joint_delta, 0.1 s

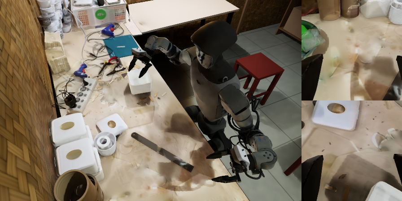R joints -8 -47 -48 -40 8 81 77, 237 -269 189, 71 34 -61, 40 -91 -4, 68. L joints 13 19 79 -40 -24 49 -82, 153 289 183, 91 -32 -27, -33 -94 2, 71. Camera 465 513 855, -25 -64 -73, -93 37 0

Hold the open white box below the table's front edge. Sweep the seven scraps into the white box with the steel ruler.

R529456488524497534512472 L516509459507519462477486
